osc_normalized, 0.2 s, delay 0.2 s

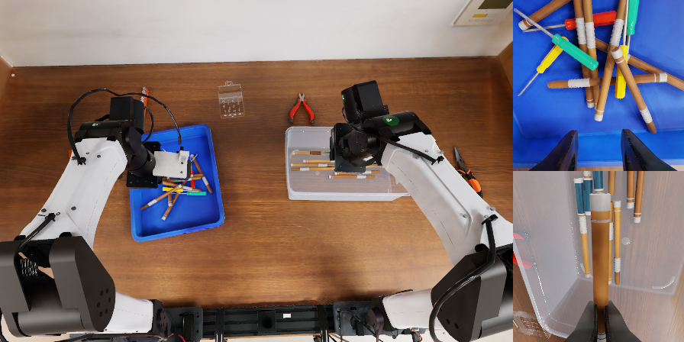R 361 -171 147, 30 8 -95, -95 6 -29, 7. L 336 258 109, 12 -1 -99, -99 1 -13, 29. Camera 67 30 794, 37 -2 -93, -3 -100 1

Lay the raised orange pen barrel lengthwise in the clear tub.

[0.004, 0.073, -0.140, -0.006, 0.105, 0.001, 1.00, -0.031, 0.031, -0.033, -0.062, -0.032, 0.146, 0.39]
